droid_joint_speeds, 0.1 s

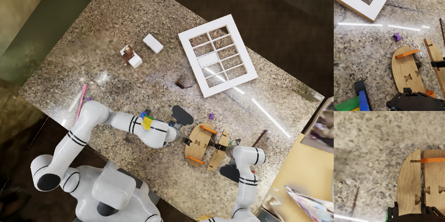R joints 51 63 -117 -67 -92 -94 18, 371 -314 63, 0 6 -100, -7 100 6, 50. L joints -99 -98 129 68 94 73 113, 334 -142 103, 12 -35 -93, -22 -92 32, 3. Camera 292 -54 1163, 10 5 -99, 48 -88 1

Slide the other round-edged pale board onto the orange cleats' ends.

[0.03, 0.11, -0.14, -0.06, -0.18, 0.07, 0.08, 0.87, -0.22, -0.26, 0.15, -0.40, 0.03, 0.11, 0.21, 0.96]
